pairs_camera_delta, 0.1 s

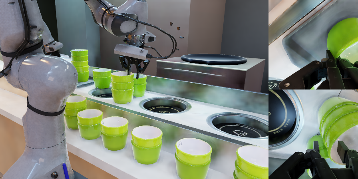R -4 -66 1046, -5 80 59, -95 -23 23, 40. L -425 -82 1347, 30 83 47, -25 -41 88, 6. Camera 345, 0 -96 -27

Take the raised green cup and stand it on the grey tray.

R: position x=-3 y=+5 z=+3 rotation rx=+0.2 ry=-0.1 rz=-0.4 grip=+1 | L: position x=+2 y=+6 z=+1 rotation rx=-0.2 ry=+0.1 rz=+0.2 grip=-6
